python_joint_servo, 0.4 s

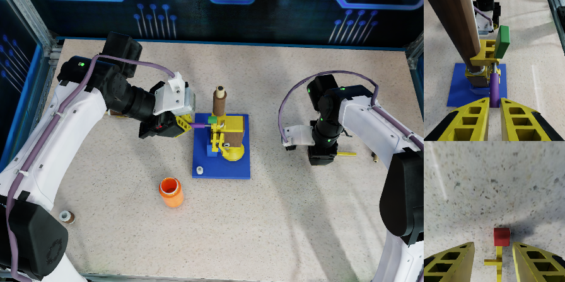R joints 12 122 91 -61 3 -78, 388 -233 27, -3 -5 -100, 100 0 -3, 38. L joints -13 105 98 -67 48 68, 354 96 224, 1 -75 -66, -100 -3 2, 9. Camera 34 34 826, 43 1 -90, 4 -100 1
right.servo_j([0.213, 2.129, 1.594, -1.064, 0.052, -1.354])
right.gripper.move(0.038)
left.servo_j([-0.225, 1.830, 1.716, -1.167, 0.832, 1.181])
left.gripper.move(0.009)

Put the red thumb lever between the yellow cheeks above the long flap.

right.servo_j([0.213, 2.148, 1.574, -0.994, 0.054, -1.362])
left.gripper.move(0.000)
